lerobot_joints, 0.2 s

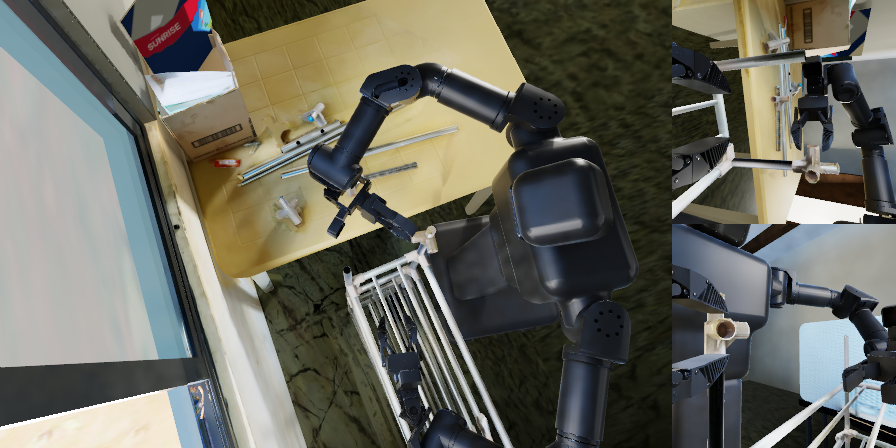R joints -94 -38 113 -85 -97 66 90, 288 -65 178, -69 72 5, -4 3 -100, 46. L joints -90 67 -131 -97 68 -38 -49, 365 133 98, -4 -98 -19, -100 4 0, 50. Camera 525 188 1382, -4 -25 -97, -98 17 0
{"right_j1.pos": -94.3, "right_j2.pos": -38.1, "right_j3.pos": 113.4, "right_j4.pos": -85.2, "right_j5.pos": -97.1, "right_j6.pos": 65.6, "right_j7.pos": 89.5, "right_grip.pos": 49, "left_j1.pos": -89.9, "left_j2.pos": 66.7, "left_j3.pos": -131.5, "left_j4.pos": -96.6, "left_j5.pos": 67.9, "left_j6.pos": -38.3, "left_j7.pos": -49.3, "left_grip.pos": 53}

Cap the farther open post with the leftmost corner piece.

{"right_j1.pos": -95.2, "right_j2.pos": -38.2, "right_j3.pos": 113.8, "right_j4.pos": -84.4, "right_j5.pos": -95.2, "right_j6.pos": 66.0, "right_j7.pos": 92.3, "right_grip.pos": 50, "left_j1.pos": -89.9, "left_j2.pos": 66.7, "left_j3.pos": -131.5, "left_j4.pos": -96.6, "left_j5.pos": 67.9, "left_j6.pos": -38.3, "left_j7.pos": -49.3, "left_grip.pos": 53}
